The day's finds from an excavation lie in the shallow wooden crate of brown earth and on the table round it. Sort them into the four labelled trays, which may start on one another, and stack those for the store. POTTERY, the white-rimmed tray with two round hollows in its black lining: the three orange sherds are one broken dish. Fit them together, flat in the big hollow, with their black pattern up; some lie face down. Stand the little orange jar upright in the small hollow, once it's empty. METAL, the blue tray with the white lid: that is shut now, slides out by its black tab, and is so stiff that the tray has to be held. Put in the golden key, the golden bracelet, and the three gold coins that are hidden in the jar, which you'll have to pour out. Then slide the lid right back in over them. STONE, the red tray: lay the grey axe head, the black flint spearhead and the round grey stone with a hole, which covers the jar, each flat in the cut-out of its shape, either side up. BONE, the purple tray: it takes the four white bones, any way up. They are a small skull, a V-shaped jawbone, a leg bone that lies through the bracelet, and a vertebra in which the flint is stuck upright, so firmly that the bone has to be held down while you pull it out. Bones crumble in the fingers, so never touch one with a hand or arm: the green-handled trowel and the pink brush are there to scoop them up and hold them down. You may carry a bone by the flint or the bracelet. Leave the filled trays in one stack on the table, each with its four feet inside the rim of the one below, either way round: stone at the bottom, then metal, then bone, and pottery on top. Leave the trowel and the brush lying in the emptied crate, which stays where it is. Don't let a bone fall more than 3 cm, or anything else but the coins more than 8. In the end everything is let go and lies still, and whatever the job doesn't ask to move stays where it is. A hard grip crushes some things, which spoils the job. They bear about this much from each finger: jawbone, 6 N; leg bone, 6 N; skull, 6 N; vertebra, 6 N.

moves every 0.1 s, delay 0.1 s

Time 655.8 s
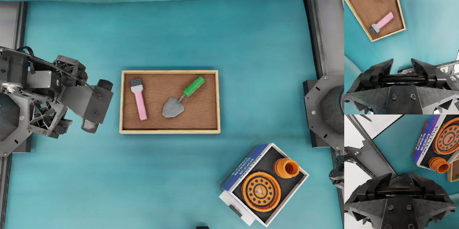C578 R589636241501600497412502548061 L446633285504600503469504405059

hold
hold
hold
hold
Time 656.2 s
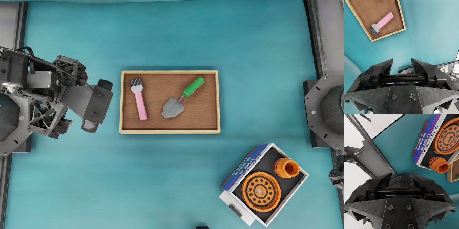C578 R589637241501600497412502548061 L446633285504600503469504405059

done
